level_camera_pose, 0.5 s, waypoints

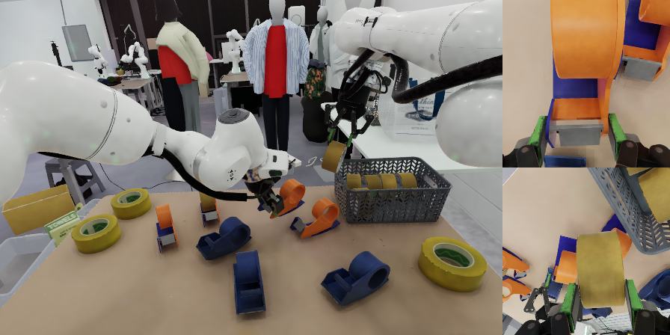R 242 313 762, -28 95 -13, 85 18 -50, 45. L 22 476 678, 21 92 32, 59 14 -79, 54. Camera 569, -3 45 89, 100 7 0
R560578440472595487585518450045 L506619420521592532559514421054

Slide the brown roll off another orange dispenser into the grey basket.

R590585437498599488600501491005 L505623422506593535596504473014
